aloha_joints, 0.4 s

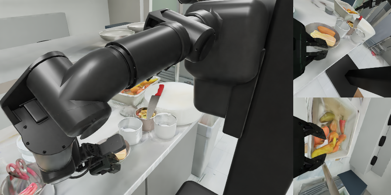R joints -16 -42 17 -102 -42 57 -19, 562 -362 132, 70 -11 -70, 14 -95 29, 63. L joints -21 87 -72 -96 -17 -39 -10, 213 296 72, 8 -66 -75, -80 40 -45, 8. Camera -227 663 685, 54 -69 -48, -79 -61 -1
[-0.366, 1.520, -1.259, -1.667, -0.302, -0.689, -0.176, 0.09, -0.282, -0.733, 0.303, -1.786, -0.729, 0.997, -0.328, 0.67]

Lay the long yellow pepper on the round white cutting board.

[-0.356, 1.460, -1.270, -1.588, -0.333, -0.703, -0.150, 0.00, -0.383, -0.681, 0.315, -1.678, -0.726, 1.074, -0.356, 0.68]
